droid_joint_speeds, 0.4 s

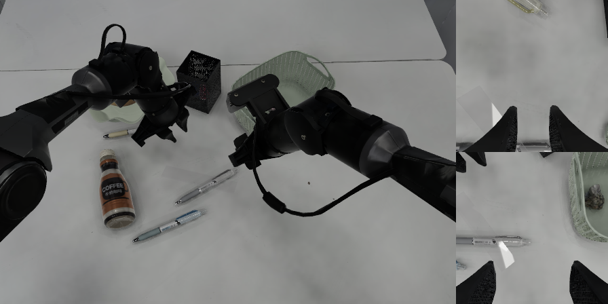R joints 34 102 -71 -1 36 1, 359 -59 155, 40 27 -88, 55 -83 0, 53. L joints -25 126 -101 -7 59 -67, 432 93 82, 11 -19 -98, 71 -67 21, 22. Camera 22 -14 695, 51 0 -86, 1 -100 0

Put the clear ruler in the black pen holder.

[0.00, 0.00, 0.00, 0.00, 0.00, 0.00, 0.45, 0.00, -0.03, 0.15, -0.03, 0.04, -0.42, 0.79]
